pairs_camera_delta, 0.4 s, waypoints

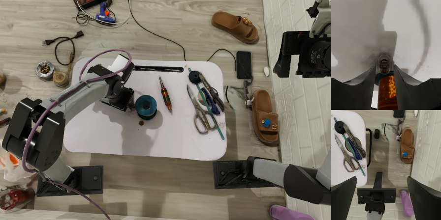R 327 -110 593, -3 -29 96, 100 -3 2, 87. L -139 -20 878, -2 21 98, 40 -90 20, 30. Camera 874, 2 -21 -98

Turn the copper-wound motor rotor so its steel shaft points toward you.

R: position x=-45 y=+7 z=+33 rotation rx=-4.6 ry=-2.2 rz=-2.0 grip=-7 | L: position x=+2 y=-14 z=-20 rotation rx=+2.3 ry=+1.0 rz=-0.1 grip=+1
